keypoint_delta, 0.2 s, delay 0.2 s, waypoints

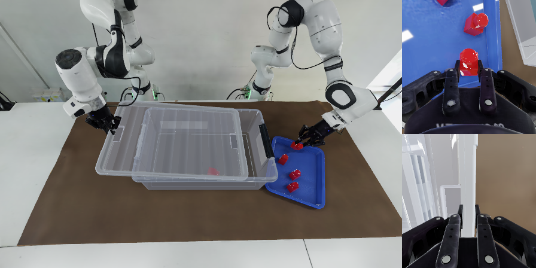R -364 648 491, -1 100 2, -100 -1 0, 21. L 522 784 537, -52 85 -10, -80 -44 41, 31. Camera 864, 2 80 60, 100 -3 0

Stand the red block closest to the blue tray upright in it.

R573496501474501492515500492 L493498501518504457465471474
